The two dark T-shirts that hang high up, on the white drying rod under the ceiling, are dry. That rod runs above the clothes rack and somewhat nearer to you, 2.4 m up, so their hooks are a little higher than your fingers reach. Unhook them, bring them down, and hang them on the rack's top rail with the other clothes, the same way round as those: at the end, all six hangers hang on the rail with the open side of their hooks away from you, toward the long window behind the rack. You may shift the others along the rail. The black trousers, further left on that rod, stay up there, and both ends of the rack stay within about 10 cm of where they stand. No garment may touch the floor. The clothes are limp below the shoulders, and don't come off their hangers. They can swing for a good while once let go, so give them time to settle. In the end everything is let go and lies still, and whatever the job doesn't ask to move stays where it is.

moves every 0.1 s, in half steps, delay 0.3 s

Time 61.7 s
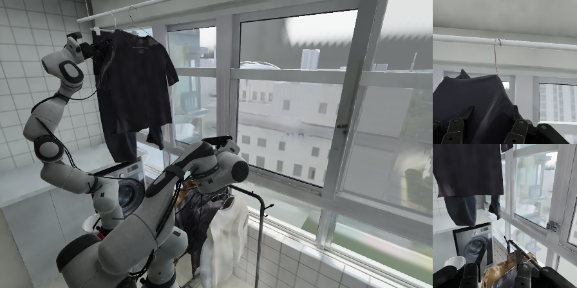C521 R487597487467524592594501533040e424621350 L351471596564463568572496430048e303597491

R501480538449542495500 L577564449507552505490
R498482536449542499500 L582568446507554505490
R497482534451544503500 L584572442507556505490
R496484533453546506500 L588576440508556502490
R495484531454546508500 L590580439508554502490
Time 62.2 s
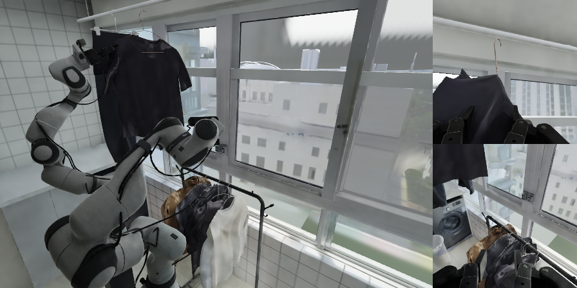C521 R483590492494551586600500507040e411612361 L363478592578463550552496415048e296604499

R494486529456548512500 L593588437510554501490
R494484526460550514500 L595592436510552501490
R493486525463552516500 L595600436510552501490
R492486523466554517500 L596604438509550499490
R493488520469554518500 L595608436508548498490
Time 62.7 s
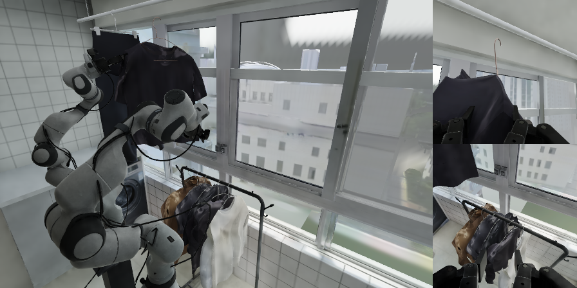C521 R479586496517570570597499477040e400605375 L380490586590463525526497403048e290613510

R492488518472556519500 L597610435509546495490
R493488516476556518500 L596612433509542495490
R493488516479556519500 L596614431508540493490
R492490514480558518500 L595618429508538493490
R493492511483558519500 L594620427507536492490
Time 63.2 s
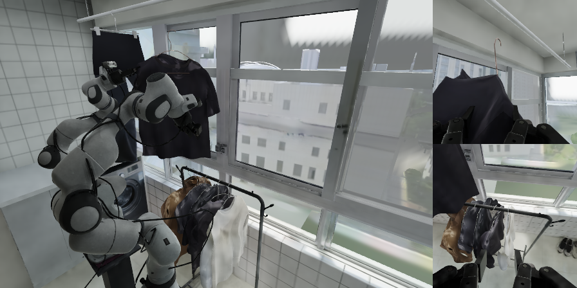C521 R473582498534581547581500441040e394600391 L401509578594465498497498400048e288625525

R493492511485558518500 L591622425507536492490
R494492510488558519500 L588624424507534492490e515590574
R494492510489558518500 L584626422507532492490e517588569
R496492509491560517500 L581626421506530490490
R496494509491560517500 L578628418506530490490
